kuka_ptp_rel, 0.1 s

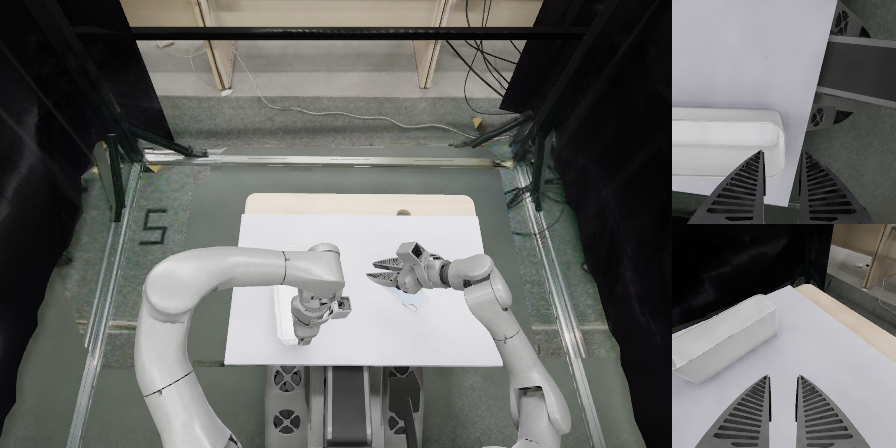R joints -63 -39 -15 -121 10 -72 60, 529 -63 160, 31 64 -70, 85 -51 -9, 31. L joints -31 27 117 -115 -108 77 3, 357 135 141, -4 18 -98, -98 -18 0, 43. Camera 47 54 1314, 48 -1 -88, 1 -100 1

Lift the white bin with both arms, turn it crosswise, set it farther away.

R: PTP_REL {A1 0.33, A2 0.02, A3 -0.18, A4 0.29, A5 0.01, A6 0.01, A7 0.04}
R: GRIP(30.6)
L: PTP_REL {A1 0.01, A2 -0.89, A3 -0.17, A4 0.59, A5 0.13, A6 0.36, A7 -0.37}
L: GRIP(42.2)
